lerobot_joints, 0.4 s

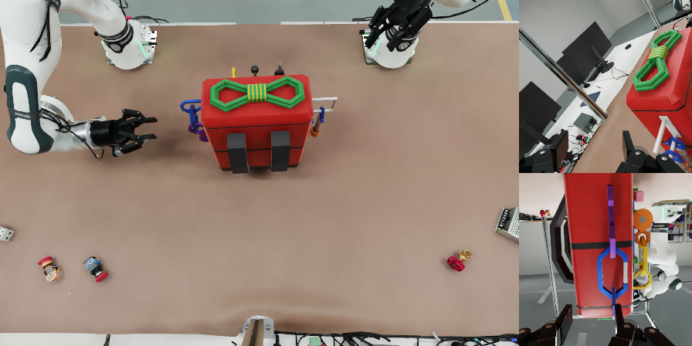R joints 33 33 -43 -133 92 60 22, 438 -304 231, -7 99 10, -100 -7 3, 50. L joints -33 -57 17 -160 130 191 -74, 341 293 461, 75 -58 -33, -64 -49 -59, 62. Camera 863 31 1039, -33 -2 -94, -1 100 -2
{"right_j1.pos": 32.6, "right_j2.pos": 33.0, "right_j3.pos": -42.8, "right_j4.pos": -132.9, "right_j5.pos": 92.5, "right_j6.pos": 60.5, "right_j7.pos": 22.1, "right_grip.pos": 55, "left_j1.pos": -33.5, "left_j2.pos": -56.7, "left_j3.pos": 17.1, "left_j4.pos": -159.5, "left_j5.pos": 130.4, "left_j6.pos": 191.4, "left_j7.pos": -74.0, "left_grip.pos": 69}

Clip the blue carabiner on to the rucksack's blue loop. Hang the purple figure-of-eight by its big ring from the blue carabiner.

{"right_j1.pos": 33.2, "right_j2.pos": 31.8, "right_j3.pos": -43.7, "right_j4.pos": -133.5, "right_j5.pos": 91.6, "right_j6.pos": 60.9, "right_j7.pos": 21.8, "right_grip.pos": 55, "left_j1.pos": -33.5, "left_j2.pos": -56.7, "left_j3.pos": 17.1, "left_j4.pos": -159.5, "left_j5.pos": 130.4, "left_j6.pos": 191.4, "left_j7.pos": -74.0, "left_grip.pos": 70}
